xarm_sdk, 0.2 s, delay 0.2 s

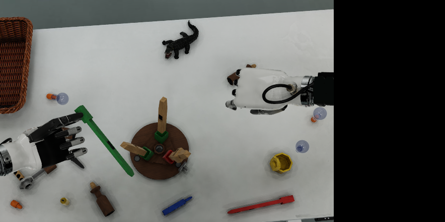R 392 -182 181, -27 18 -95, 24 96 12, 30, tips -66 117 167, -74 171 184, -68 118 134, -87 121 123, -107 124 112. L 375 145 270, 45 -80 39, 38 -23 -90, 14, tips 29 117 189, 31 170 199, 38 127 148, 59 132 142, 80 136 135. Camera 102 10 931, 37 -3 -93, -9 -100 0
right.set_servo_cartesian([391.8, -181.9, 180.9, 172.9, -17.5, 168.4])
right.set_gripper_position(279)
right.move_thumb(-66.0, 116.8, 167.5)
right.move_index(-74.1, 171.0, 184.3)
right.move_middle(-67.8, 117.6, 134.5)
right.move_ring(-87.4, 120.5, 123.1)
right.move_little(-107.0, 123.7, 112.3)
left.set_servo_cartesian([375.4, 145.1, 269.6, -66.3, 11.3, -145.5])
left.set_gripper_position(132)
left.move_thumb(29.1, 116.7, 188.9)
left.move_index(31.4, 169.9, 198.9)
left.move_middle(37.7, 126.9, 148.3)
left.move_ring(59.1, 131.7, 141.6)
left.move_little(80.5, 135.5, 135.3)

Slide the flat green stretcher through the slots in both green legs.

right.set_servo_cartesian([397.8, -142.9, 197.9, 172.4, -32.6, 150.9])
right.set_gripper_position(271)
right.move_thumb(-65.9, 117.6, 167.1)
left.set_servo_cartesian([377.3, 124.4, 269.1, -67.1, -17.9, -132.9])
left.set_gripper_position(0)
left.move_thumb(29.0, 115.9, 189.0)
left.move_index(31.4, 170.4, 199.0)
